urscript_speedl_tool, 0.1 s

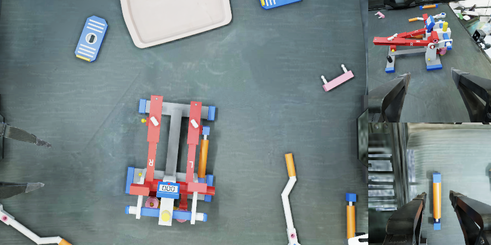R 369 803 -216, 0 96 -27, -100 0 1, 31. L -229 685 -47, 91 39 -17, -18 -1 -98, 58. Camera 871, 2 100 3, 100 -2 0

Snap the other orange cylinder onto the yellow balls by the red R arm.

speedl(in_tool([-0.003, 0.002, 0.018, -0.01, -0.03, -0.01]), a=5) # right
rq_move(124) # right
speedl(in_tool([0.000, 0.000, 0.000, 0.00, 0.00, 0.00]), a=5) # left
rq_move(1) # left
